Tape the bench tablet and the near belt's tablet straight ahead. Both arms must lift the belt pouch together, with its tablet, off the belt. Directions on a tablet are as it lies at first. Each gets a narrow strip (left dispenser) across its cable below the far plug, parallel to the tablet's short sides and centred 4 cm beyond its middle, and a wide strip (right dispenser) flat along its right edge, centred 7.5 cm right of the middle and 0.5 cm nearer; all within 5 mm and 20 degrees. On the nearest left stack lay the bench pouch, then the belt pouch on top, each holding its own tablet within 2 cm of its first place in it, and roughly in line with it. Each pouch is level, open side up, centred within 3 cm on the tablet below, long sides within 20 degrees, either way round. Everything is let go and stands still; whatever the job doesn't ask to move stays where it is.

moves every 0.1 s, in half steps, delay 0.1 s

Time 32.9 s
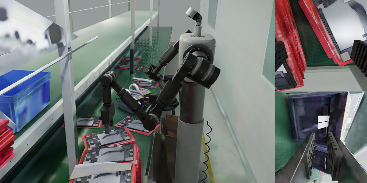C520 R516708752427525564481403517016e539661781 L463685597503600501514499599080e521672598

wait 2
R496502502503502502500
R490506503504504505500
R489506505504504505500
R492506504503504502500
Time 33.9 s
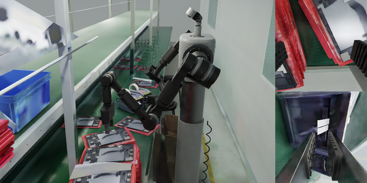C520 R512709754429518568487402513016e540663779 L463685597503600501514499599080e521672598

R499502504
R496500505
R496502505
R496502505
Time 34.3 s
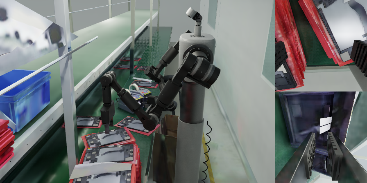C520 R512710755429518569487402512016e541663780 L463685597503600501514499599080e521672598

R496500505
R495500504e510510510
R495500504e512512511
R501502506
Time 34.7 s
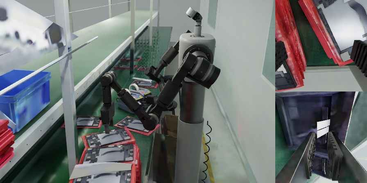C520 R510710755429517569487402512016e542664782 L463685597503600501514499599080e521672598

R499502504
R498502503
R496500505
R495500504
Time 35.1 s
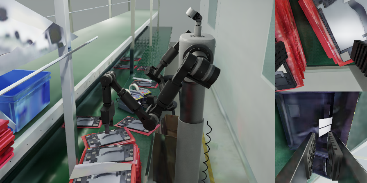C520 R510710756430518569487402512016e542665783 L463685597503600501514499599080e521672598

R496500502
R498500503
R498500503e509508509
Re510508507
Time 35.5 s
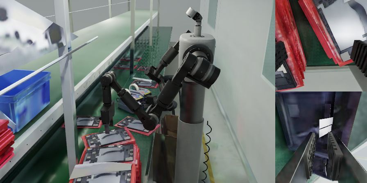C520 R509710757429518569487402512016e542665783 L463685597503600501514499599080e521672598

R502502504
hold
hold
hold
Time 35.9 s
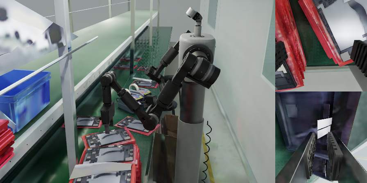C520 R509710757430518569487402512016e543665784 L463685597503600501514499599080e521672598

R500504497
R500508497499502502500
R501506498
hold
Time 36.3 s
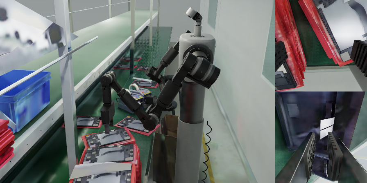C520 R509711757430518569487402512016e543666784 L463685597503600501514499599080e521672598

R500500500500500500484
R500500500500500500484
hold
hold
